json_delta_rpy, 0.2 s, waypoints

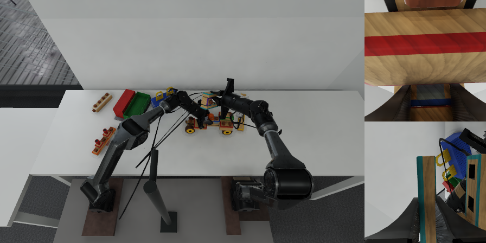R 358 -175 272, 71 57 -42, -58 12 -80, 15. L 358 -181 85, -5 -71 -70, 100 -2 -5, 31. Camera -175 -37 889, 54 0 -84, 0 -100 0

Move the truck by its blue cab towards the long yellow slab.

{"right": {"position": {"x": 0.5, "y": -0.2, "z": -0.2}, "rotation": {"roll": 0.1, "pitch": -0.2, "yaw": -0.2}, "grip": 0.00}, "left": {"position": {"x": 20.1, "y": -6.5, "z": 17.7}, "rotation": {"roll": -2.8, "pitch": -3.4, "yaw": 3.5}, "grip": 0.00}}
